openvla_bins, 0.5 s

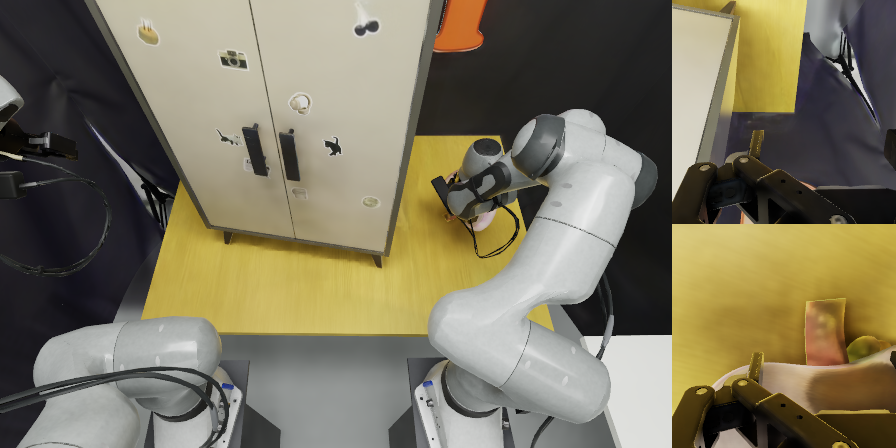R 401 -44 1326, 5 44 89, -35 -83 43, 88. L -519 -123 732, -2 7 100, -100 1 -2, 88. Camera 1139, -1 -53 -85

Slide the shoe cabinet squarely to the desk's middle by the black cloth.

118 130 124 128 128 127 255 128 128 128 128 128 128 255
